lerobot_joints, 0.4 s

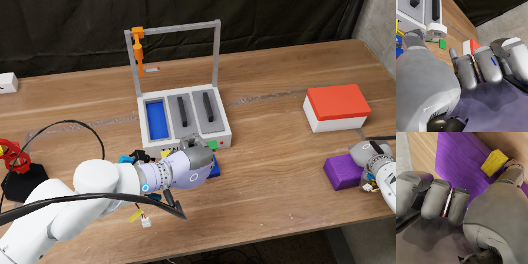R joints -81 -56 -3 -115 -73 -21 36, 448 -466 28, 1 -51 -86, -95 28 -17, 82, tips -75 -113 231, -74 -214 231, -30 -142 132, -9 -145 128, 10 -152 121. L joints 33 59 37 -128 122 -33 21, 504 13 203, 92 -15 -35, -13 -99 6, 52, tips -61 142 217, -60 205 218, -24 158 120, -4 160 116, 15 165 107. Camera 37 98 885, 59 -13 -79, -22 -98 0
{"right_j1.pos": -80.5, "right_j2.pos": -55.9, "right_j3.pos": -2.9, "right_j4.pos": -115.3, "right_j5.pos": -73.0, "right_j6.pos": -20.9, "right_j7.pos": 36.2, "right_grip.pos": 87, "right_thumb_x.pos": -74.5, "right_thumb_y.pos": -113.3, "right_thumb_z.pos": 231.0, "right_index_x.pos": -74.2, "right_index_y.pos": -214.0, "right_index_z.pos": 230.8, "right_middle_x.pos": -30.1, "right_middle_y.pos": -142.0, "right_middle_z.pos": 132.0, "right_ring_x.pos": -9.4, "right_ring_y.pos": -144.5, "right_ring_z.pos": 128.3, "right_little_x.pos": 9.8, "right_little_y.pos": -151.6, "right_little_z.pos": 120.6, "left_j1.pos": 33.2, "left_j2.pos": 58.6, "left_j3.pos": 36.8, "left_j4.pos": -128.0, "left_j5.pos": 122.0, "left_j6.pos": -32.5, "left_j7.pos": 21.3, "left_grip.pos": 54, "left_thumb_x.pos": -61.4, "left_thumb_y.pos": 141.8, "left_thumb_z.pos": 217.1, "left_index_x.pos": -59.7, "left_index_y.pos": 204.7, "left_index_z.pos": 218.5, "left_middle_x.pos": -24.5, "left_middle_y.pos": 157.6, "left_middle_z.pos": 119.8, "left_ring_x.pos": -3.6, "left_ring_y.pos": 159.6, "left_ring_z.pos": 116.1, "left_little_x.pos": 15.4, "left_little_y.pos": 165.4, "left_little_z.pos": 107.4}

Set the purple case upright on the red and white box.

{"right_j1.pos": -82.6, "right_j2.pos": -58.0, "right_j3.pos": 1.3, "right_j4.pos": -119.5, "right_j5.pos": -71.2, "right_j6.pos": -20.8, "right_j7.pos": 39.8, "right_grip.pos": 41, "right_thumb_x.pos": -74.6, "right_thumb_y.pos": -113.2, "right_thumb_z.pos": 230.9, "right_index_x.pos": -74.2, "right_index_y.pos": -214.0, "right_index_z.pos": 230.8, "right_middle_x.pos": -30.1, "right_middle_y.pos": -142.0, "right_middle_z.pos": 132.0, "right_ring_x.pos": -9.3, "right_ring_y.pos": -144.5, "right_ring_z.pos": 128.3, "right_little_x.pos": 9.8, "right_little_y.pos": -151.6, "right_little_z.pos": 120.6, "left_j1.pos": 33.1, "left_j2.pos": 58.6, "left_j3.pos": 36.8, "left_j4.pos": -128.0, "left_j5.pos": 122.0, "left_j6.pos": -32.6, "left_j7.pos": 21.3, "left_grip.pos": 57, "left_thumb_x.pos": -61.2, "left_thumb_y.pos": 142.3, "left_thumb_z.pos": 217.1, "left_index_x.pos": -59.4, "left_index_y.pos": 204.0, "left_index_z.pos": 218.4, "left_middle_x.pos": -24.5, "left_middle_y.pos": 157.7, "left_middle_z.pos": 119.7, "left_ring_x.pos": -3.6, "left_ring_y.pos": 159.7, "left_ring_z.pos": 116.0, "left_little_x.pos": 15.4, "left_little_y.pos": 165.5, "left_little_z.pos": 107.4}
